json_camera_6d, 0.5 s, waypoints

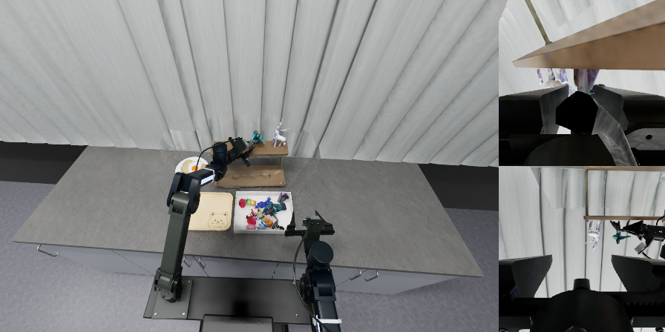R 212 183 768, -1 -73 68, -100 2 0, 84. L 11 -102 994, 79 -46 41, -56 -81 17, 29. Camera 987, 0 -63 -77
{"right": {"position": [0.212, 0.183, 0.768], "rotation": [0.014, 0.681, 0.732, -1.000, 0.018, 0.002], "gripper": 0.084}, "left": {"position": [0.011, -0.102, 0.994], "rotation": [-0.253, 0.368, 0.895, -0.559, -0.810, 0.175], "gripper": 0.029}}

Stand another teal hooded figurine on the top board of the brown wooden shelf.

{"right": {"position": [0.212, 0.183, 0.768], "rotation": [0.014, 0.681, 0.732, -1.000, 0.018, 0.002], "gripper": 0.084}, "left": {"position": [-0.039, -0.065, 0.968], "rotation": [-0.269, 0.395, 0.878, -0.540, -0.817, 0.202], "gripper": 0.031}}
